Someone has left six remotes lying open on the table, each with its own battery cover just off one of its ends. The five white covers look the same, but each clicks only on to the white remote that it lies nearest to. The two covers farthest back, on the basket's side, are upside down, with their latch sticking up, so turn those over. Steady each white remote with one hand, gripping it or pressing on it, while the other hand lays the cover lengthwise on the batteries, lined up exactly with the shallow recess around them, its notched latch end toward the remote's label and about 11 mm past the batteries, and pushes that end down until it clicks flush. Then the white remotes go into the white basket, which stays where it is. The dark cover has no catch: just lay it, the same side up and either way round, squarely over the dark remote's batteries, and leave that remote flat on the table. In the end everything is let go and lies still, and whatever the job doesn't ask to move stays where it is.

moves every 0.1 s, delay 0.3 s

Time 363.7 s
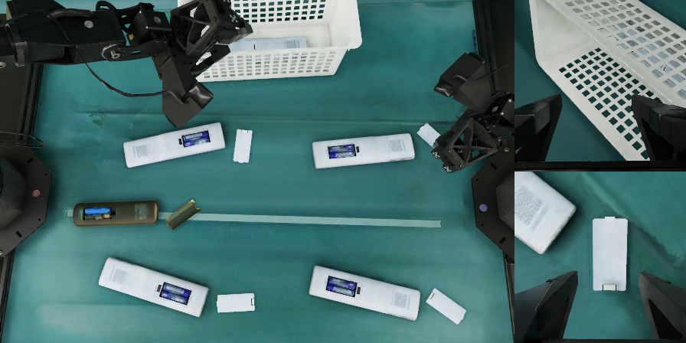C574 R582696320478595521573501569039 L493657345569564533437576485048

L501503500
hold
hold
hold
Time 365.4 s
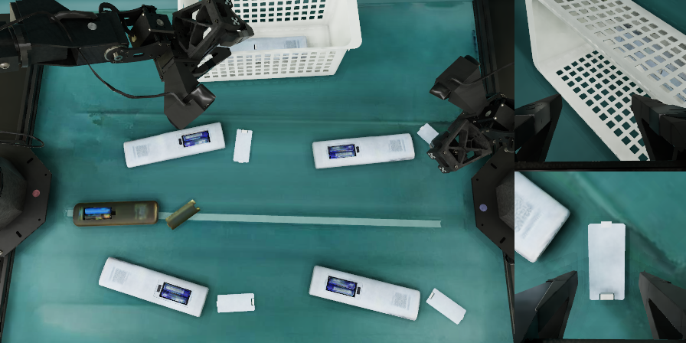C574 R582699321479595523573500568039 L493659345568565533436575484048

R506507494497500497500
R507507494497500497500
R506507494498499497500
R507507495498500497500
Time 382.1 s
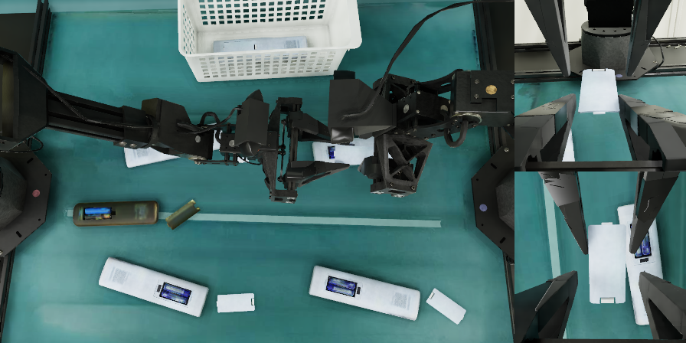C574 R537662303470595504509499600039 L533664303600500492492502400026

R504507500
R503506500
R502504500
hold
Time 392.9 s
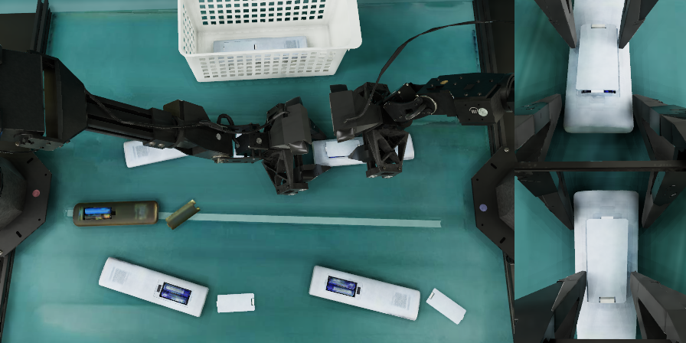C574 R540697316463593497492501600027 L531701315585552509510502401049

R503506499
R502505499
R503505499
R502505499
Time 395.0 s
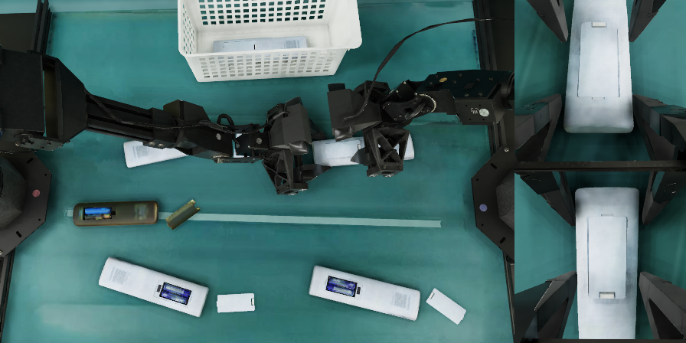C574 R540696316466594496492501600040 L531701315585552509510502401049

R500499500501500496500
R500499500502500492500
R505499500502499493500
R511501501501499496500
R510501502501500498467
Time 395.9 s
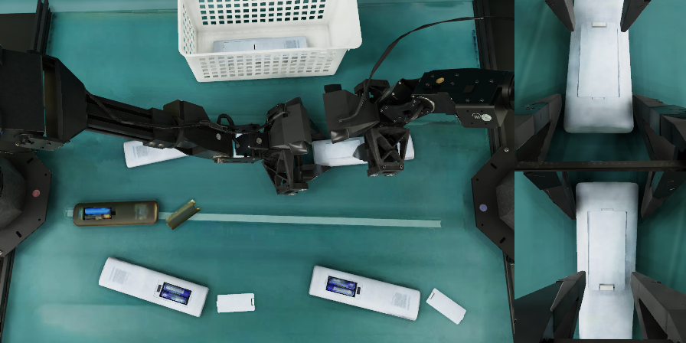C574 R541694316471596498491499600018 L531701315585552509510502401049

R505504501
R504503501
R503504501
R501505501
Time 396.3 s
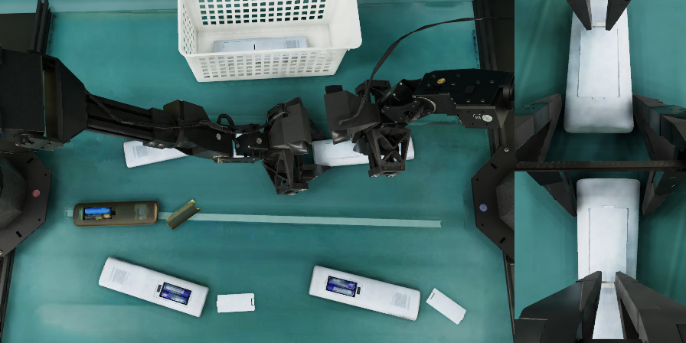C574 R542694316472596498491499600004 L531701315585552509510502401049

R501507500
R501509500
R501510500
R501509499
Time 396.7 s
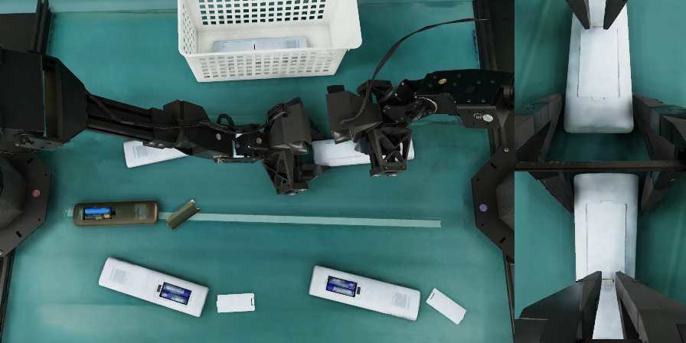C574 R542695316472596498491499600004 L531701315585552509510502401049

R502509499
R502508499
R502505499
R502505499
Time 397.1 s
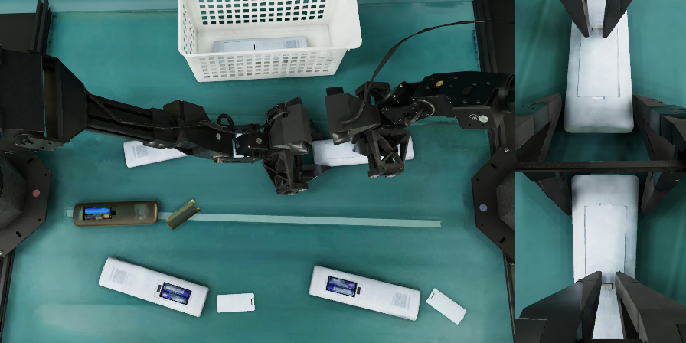C574 R542697316471596499491499600004 L531701315585552509510502401049

R502501499
R502497499
R502490499
R500484500
R498486500
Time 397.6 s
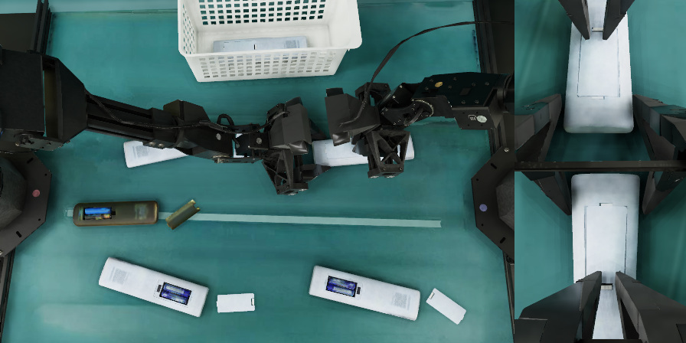C574 R542697316471596498491499600004 L531701315585552509510502401049

R497491501
R496495501
R496496501
R496496501
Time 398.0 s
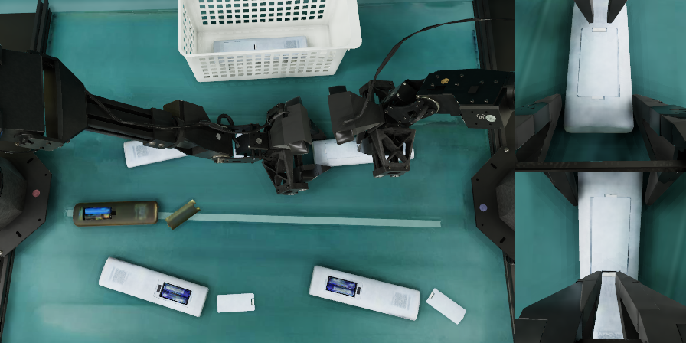C574 R544694316473596498491500600004 L531701315585552509510502401049

R495497501
R497498501
R498499500
hold
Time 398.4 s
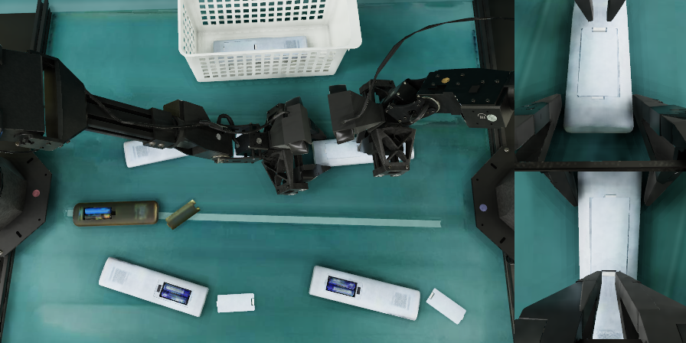C574 R543694316473596498491500600004 L531701315585552509510502401049

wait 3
R503488494502494502500 L494495499
R506475488503488504500 L488490498
R509471480505482505500 L480482497
R513476475506479505500 L476474497
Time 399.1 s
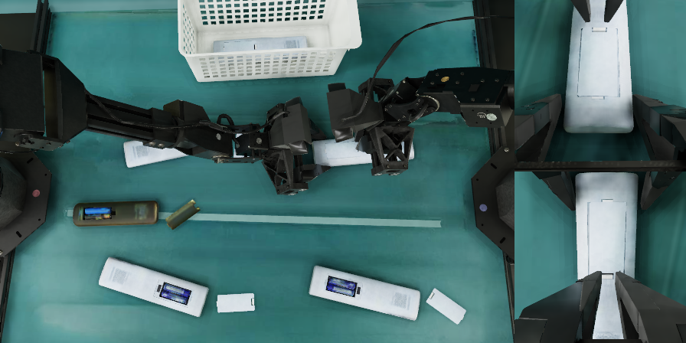C574 R543693316472596498491499600004 L531701315585552509510502401049

R515481474506477505500 L474465499501500499490
R516484473506477505500 L473460502502499499490
R511493481503486503500 L482470504
R511497480502486502536 L486471508503498499490
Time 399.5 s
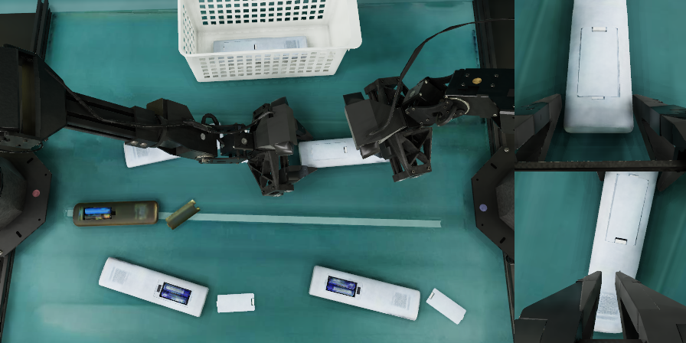C574 R544682311465594499471491595004 L523698314584554509510502400049

R514498477503482501536 L485470512504497500490
R516500472504478500523 L484462518505496501490
R516503470504477499505 L485459524505495502490
R513506480502484498500 L490470520503495501490
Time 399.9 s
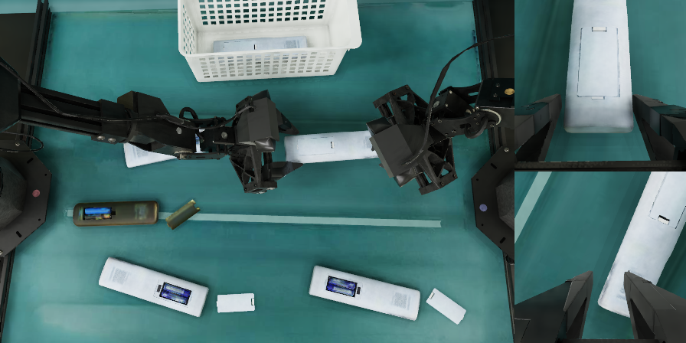C574 R547678305460592497456484588017 L517690313583554510509505401049

R513508480502484498500 L490471519502496501490
R515511477502482497500 L490467521502496502490
R512510480501486497500 L493471517502497501490
R513511479501484496500 L494467520501497499490
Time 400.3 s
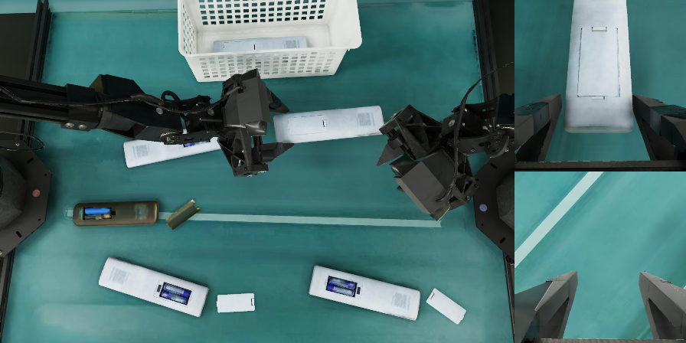C574 R551676297460591492434478572040 L512679319581556517512512401049

R515512477502481496500 L494462522501498499490
R512510482501486496500 L496466519
R513510481501485496500 L494467522
R515511479502481496500 L491465525500500499490
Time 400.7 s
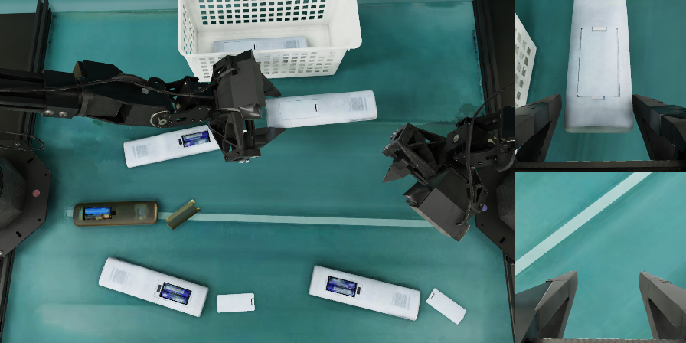C574 R553677291462592488423477560040 L509673323579559519512515402049

R513511481501485496500 L494470520
R514511480501484496500 L493473524496498498490
R515512479501481495500 L491474526497499499490
R517512475502477495500 L488477530497500499490
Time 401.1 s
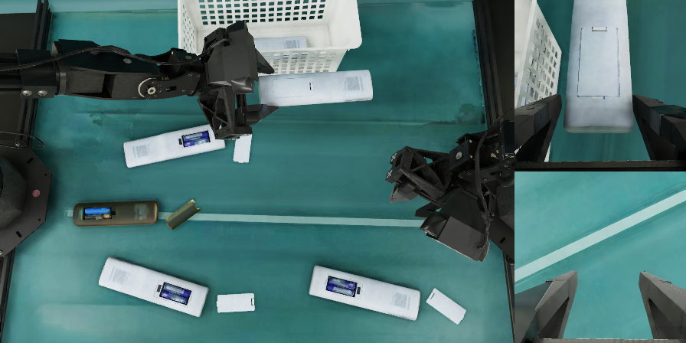C574 R556679284468593483411477540040 L506664330577560520511518402049

R518513474502476495500 L485479536496499498490
R519513474502476495500 L485485536495499498490
R519514475502477494500 L486488536494500497490
R519514476502476493500 L486490535494501496490
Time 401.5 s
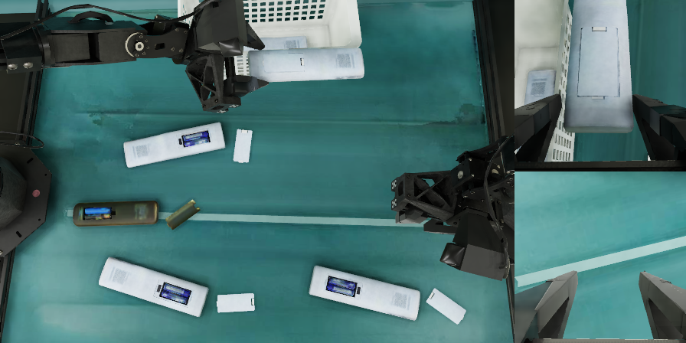C574 R559680278473594479405477521040 L502660337576562517509516402049

R518513476502476494500 L486494535493501496490
R517511476501476494500 L486498534493501495490
R515509476501476495500 L486500534494501494490
R515509476501476495500 L488505533492502499490
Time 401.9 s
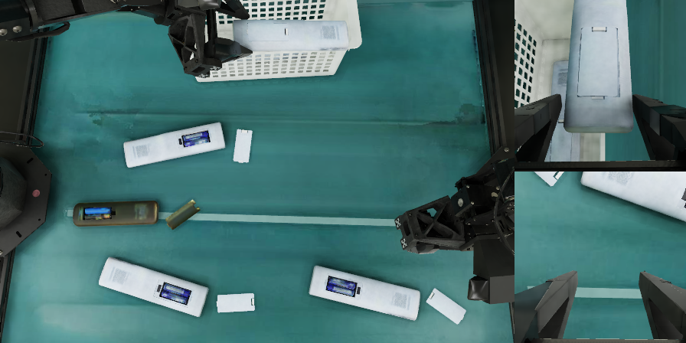C574 R564683268484595475403481488040 L496657350577562512507510401049

R515508476501476495500 L490511532490503504490
R515509476501476495500 L496514523492503511490
R515510477502476495500 L500516513494503516490
R515511478502477494500 L504514506498502518490
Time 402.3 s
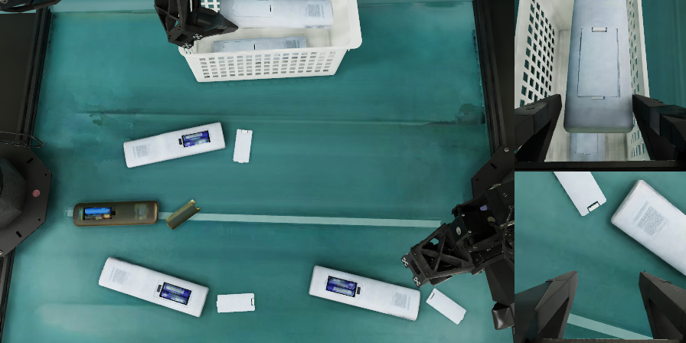C574 R569685260496596473409485460040 L491660361578562505504503400049

R515512479502477494500 L506514502500501519490
R511513486502482493500 L507514501502500519490
R508513492502488493500 L507513501503498519490
R506512497501492494500 L503515502502499517490
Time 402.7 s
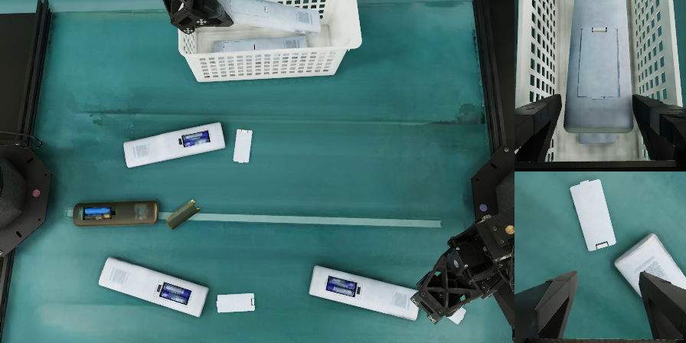C574 R573688253507597476424489436040 L489666366564577500503497400049

R506511497501493494500 L499517502500500514490
R506510498501494495500 L496520502499500513490
R505509498501495495500 L495520503499500513490
R506508498501495496500 L496519502499500512490
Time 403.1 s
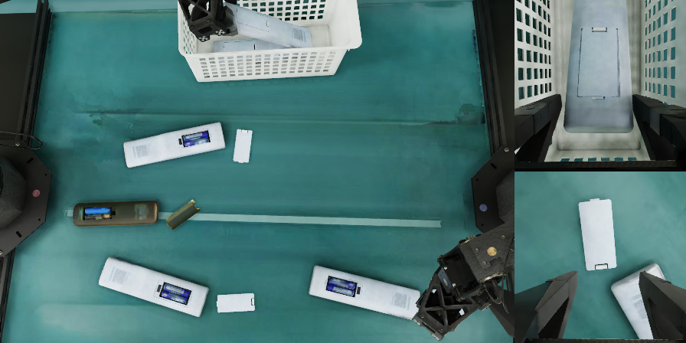C574 R574692250516596479433495426040 L491673365545589502505500400049

R506506498501496496500 L495519501498499511490
R505504499501497497500 L496516501499499509490
R505504500501497497500 L498509500499499506490
R505503500501498498500 L499507500499500505490
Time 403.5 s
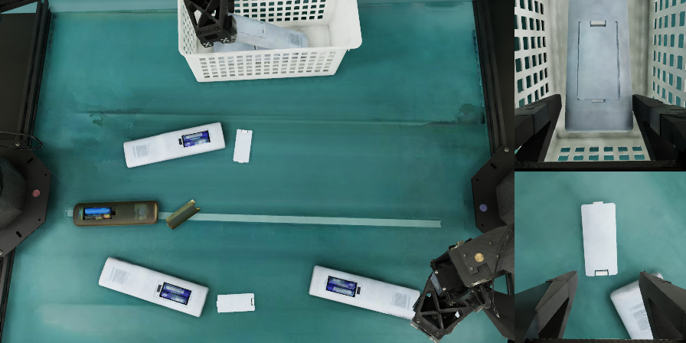C574 R574694249520596480437497423040 L489679366532595502504501400049

R505503500 L499508501499499505490
R506503500 L498509500500499505490
R505503500 L498509499500499506490
R503502500 L498508500499499506490
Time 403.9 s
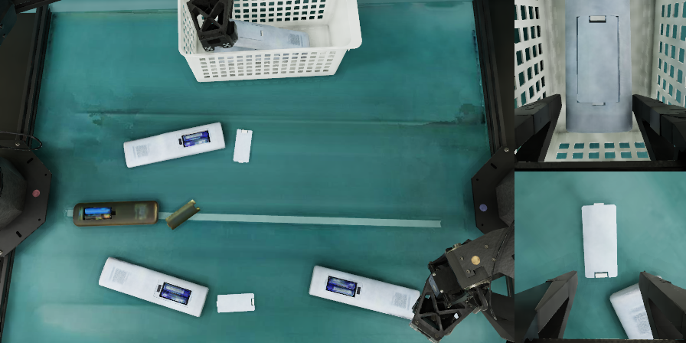C574 R574695249521596481437498422040 L488683366524597502504501400049

R503502501 L499508500499500505490
R502501501 L500504500
hold
hold
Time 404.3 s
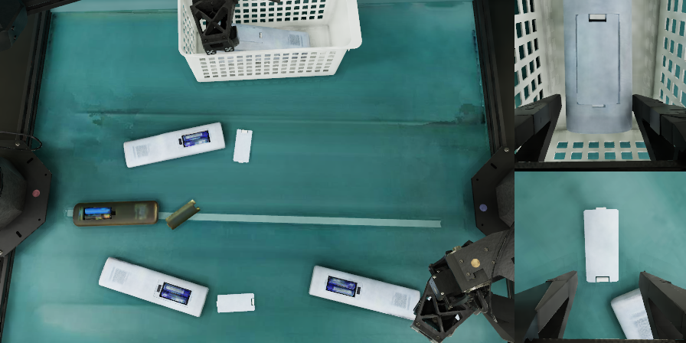C574 R575695249522596482438499421040 L487686366519598502504501400049

R501501501
hold
hold
R502502500500499500500
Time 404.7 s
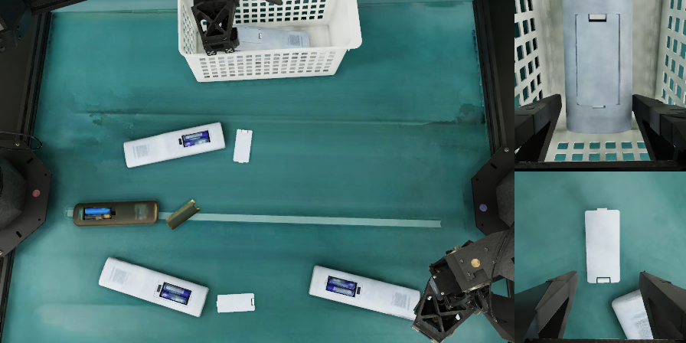C574 R575695249523596482438499421040 L487687366517599502504501400049

R504505501
R504505500500499501500
R504506500
R504506500500499502500
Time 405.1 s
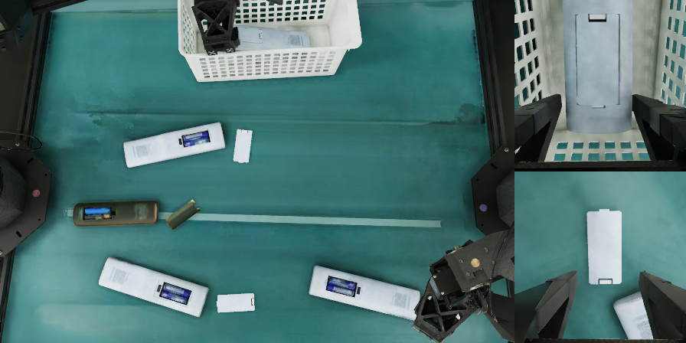C574 R576695249523596482439500421040 L487687366517599501504501400049

R503505500
R502506499
R501507499
R501506500
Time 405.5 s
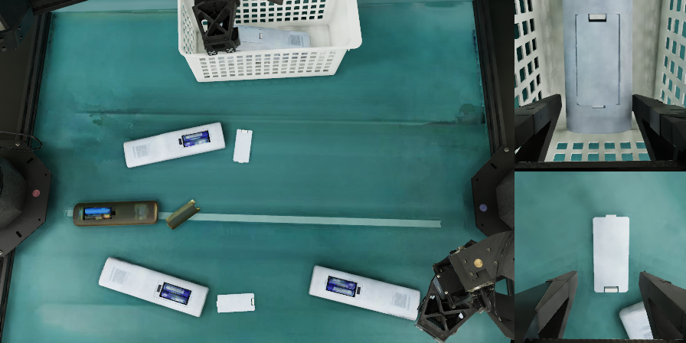C574 R577697249522596482439499421040 L487687366517599501505501400049

R500506499
R499507498
R500506499501499501500
R501505500
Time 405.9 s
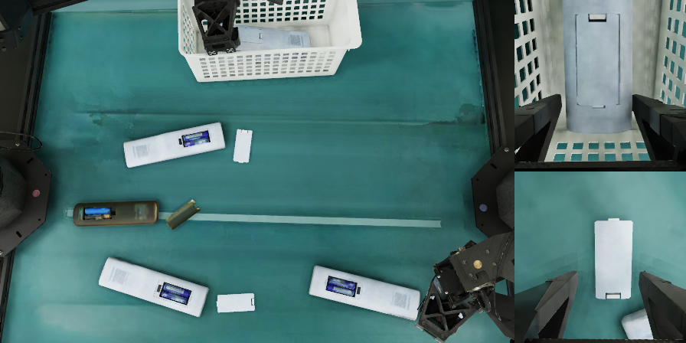C574 R578700249522596482439499420040 L487687366517599501505501400049

R502505501502500499500
R502505502
R502505503502500498500
R500500500500500500500
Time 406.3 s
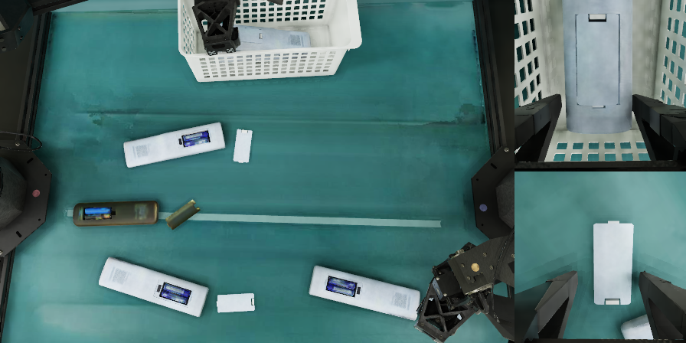C574 R578702249522596483440499420040 L487687366517599501505501400049

hold
R500499500
R500499501
R499498501
R499498501
R499498500
R498498500
R498499500500500501495 L499500499500500500514
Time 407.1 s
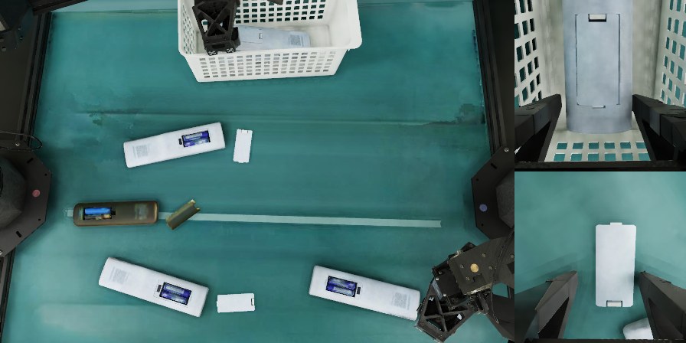C574 R578702249522596484440500420040 L487687366517599501505501400049

R498499500500500500495 L499500500500500500509
R498499500500501500490 L500500500500500500506
R498499500500501500490
R498499499500501500490
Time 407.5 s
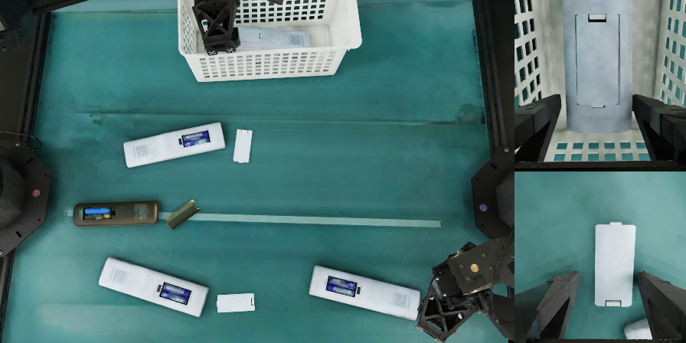C574 R579702249523596484441500419038 L487687366517599501505501400049

R499500500500500500490
R499500499500500501490
R499500500500500500495
R499500500500500500495
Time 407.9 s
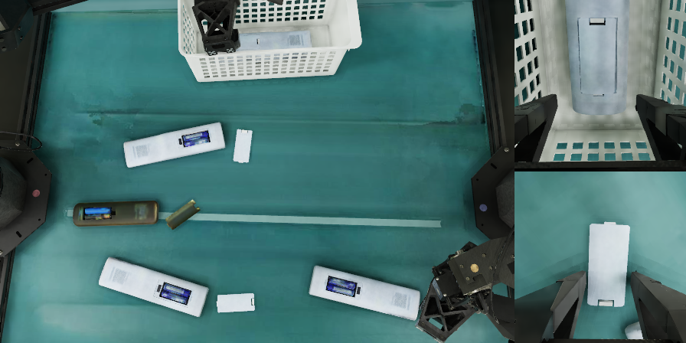C574 R579702250523596484441501420027 L487687366517599501505501400055

R499500500500500500495
R500500500500500500505
hold
R500489500501506502500 L500479500501499498500
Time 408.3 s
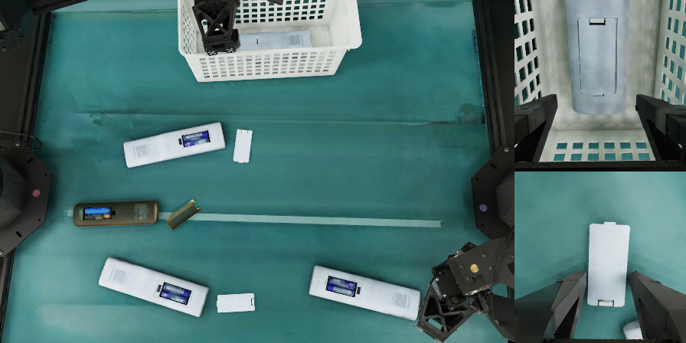C574 R578702249523596484441501420027 L487687366517599501505501400055

R500477500502512505500 L500459500503498497500
R500476500502515507500 L501446501507497492500
R502481499501514506500 L503440503511496487500
R504488501501512505500 L503450501510496486500
R503490501501513504500 L504457491510497486500
R501490501501515504500 L506461483510497485500
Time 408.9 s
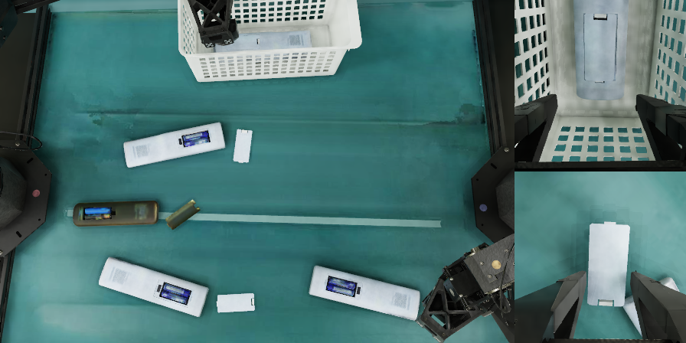C574 R577695249514598483428498430027 L487677366521598506508504400055

R501493501501513503500 L507466481509499487500
R500495501500512503500 L510479474506502489500
R498495500500513503500 L511490468504503491500
R498496500500513502500 L512495466503503493500
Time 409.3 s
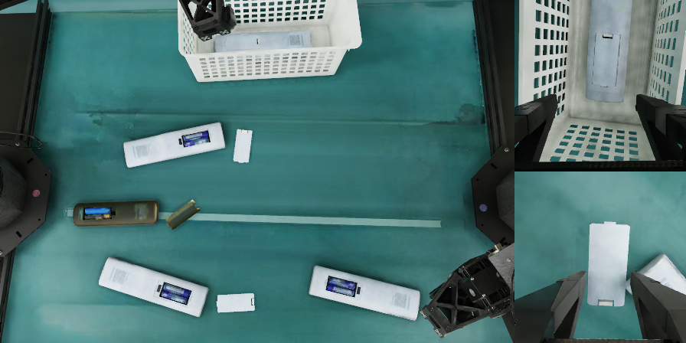C574 R576690250505598482416494445027 L489663363536592517513513402055

R496497501500516502500 L512497465502504493500
R493496501501519502500 L512498467502505494500
R490497501501521501500 L511499467502504494500
R488498500500521501500 L511501466502504494500
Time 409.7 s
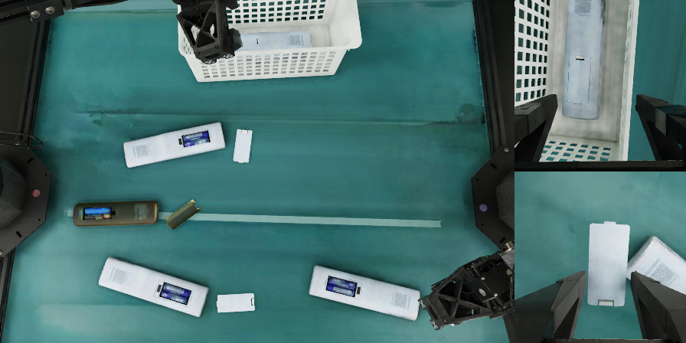C574 R574688250498598482408491462027 L493661353546587520512516402055

R485498499500521501500 L511502466501505494500
R483498499500522502500 L511502466501505494500
R482498499500522502500 L510504466501505494500
R481498500499522501500 L510504466501505494500
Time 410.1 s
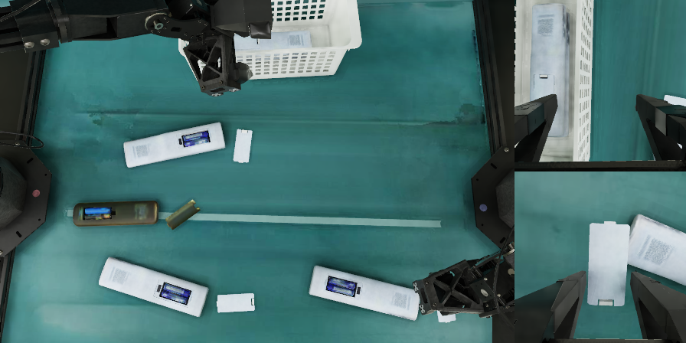C574 R572687251493598484402491485027 L497662342551584519508517402055

R480498500499522502500 L509506466500505494500
R480498501499523502500 L509506467500505495500
R480498500498522502500 L508507467500505495500
R480498500498522502500 L508508467499505495500
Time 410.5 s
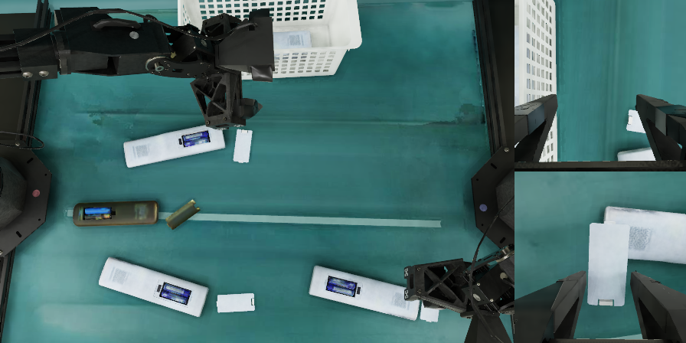C574 R567687251488598487401490513027 L501664330557580516503517402055

R480498500498522502500 L508509467499505495500
R480497500498523503500 L508510467499505495500
R480498500497523503500 L508513466499505496500
R480498500497522503500 L508515466499505497500
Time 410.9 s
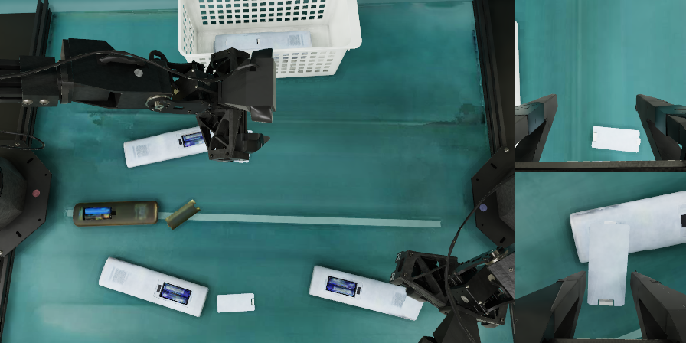C574 R560686252483598491411489544027 L504667317564576511497516401055

R479497500496522504500 L507517467498505497500
R479497501497522504500 L507517467498505497500
R481497500497519503500 L508518465498505497500
R482497500497517503500 L509518462498506496500
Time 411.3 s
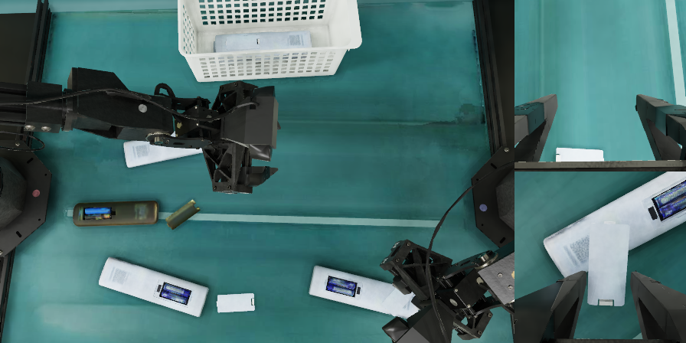C574 R556686253480598493426489566027 L507669306568573506493515401055

R484497500497515503500 L508517465498506496500
R485497500497515504500 L507518464498506496500
R484498500496515504500 L508518464497505496500
R485498499497513503500 L507516466498505497500
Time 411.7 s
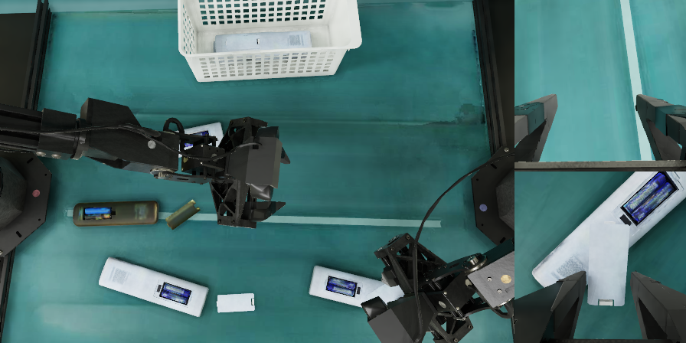C574 R550686254476597496448490585027 L511674292573568499487512402055

R485498499496514503500 L507517464498505497500
R485498500496515503500 L509516463497505496500
R486498500497514504500 L510514465497505495500
R485499500497516504500 L512512467497504494500
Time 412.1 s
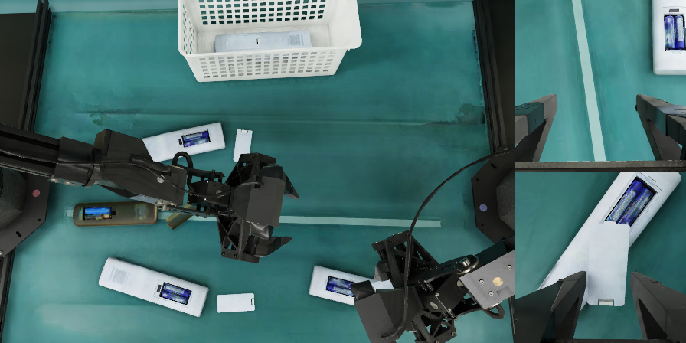C574 R546686254473596498465492593027 L513679280576565491481509402055

R484500500496519504500 L513513469497504494500
R488499499497512503500 L510508481498502496500
R489501499497511503500 L512509485497501497500
R490503499497513502500 L515510489497501497500
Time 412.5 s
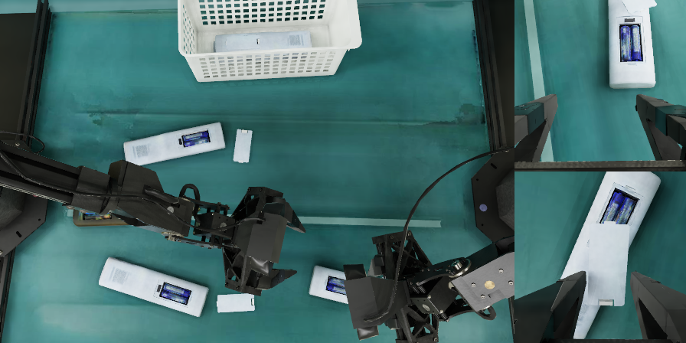C574 R543686255470595501486495599027 L516684268578560485476507403055

R490503499497513502500 L515512488498501496500
R492501499498508502500 L510507491499501497500
R494501499498505502500 L509505493499501497500
R495502499498505502500 L510505496
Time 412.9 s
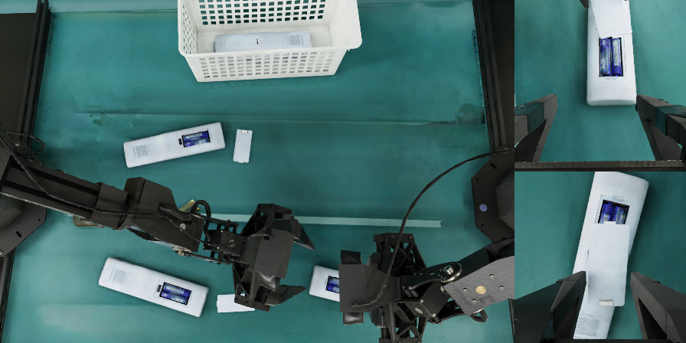C574 R541688255469595503503498600027 L520688262580557481475504403055

R496503499499506502500 L510505498499500497500
R497503500499505501500 L509505498
R497503499499504501500 L509504498498499498500
R497503499499503501500 L509504498
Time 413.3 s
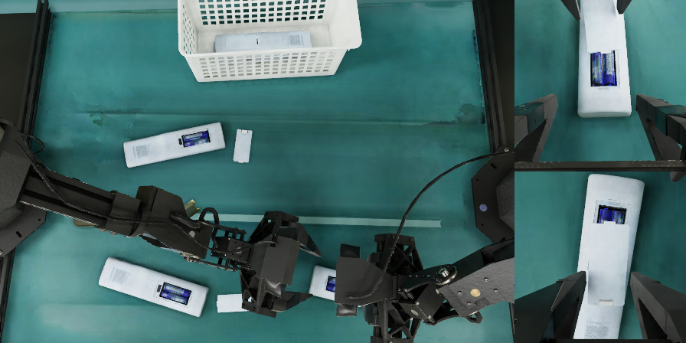C574 R540689255469595504512500599027 L523690260581555480474503403055

R498503498500503501500 L509504498499499498500
R498502499500503501500 L507503499
R498501498 L504501499
R498500497 L503499499
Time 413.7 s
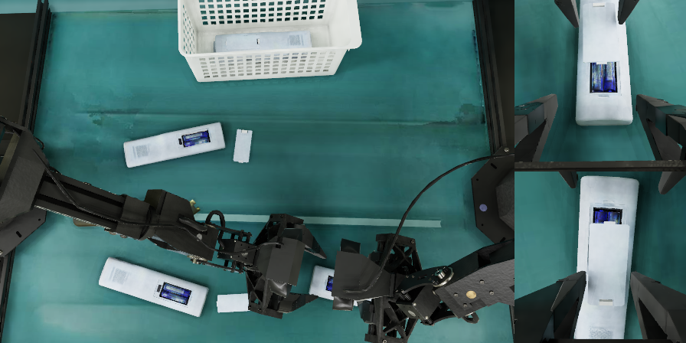C574 R540691256469595505519501598027 L525693260582554480475502403055

R498499497 L502499499
R498498497 L502498499
R498498497 L502498499
R499498497 L501499499
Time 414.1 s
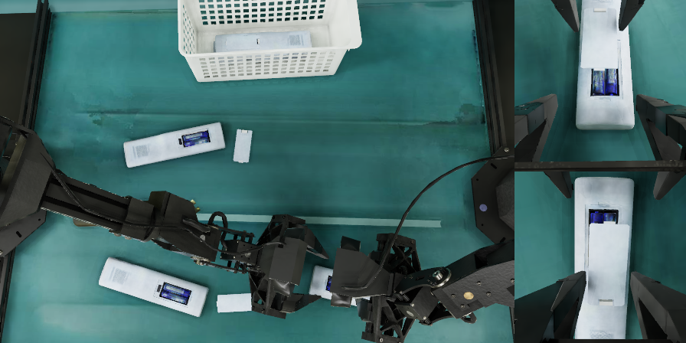C574 R539691256470595506522501598027 L526693260582553480476501403055

R499498497
R499499497
hold
hold
hold
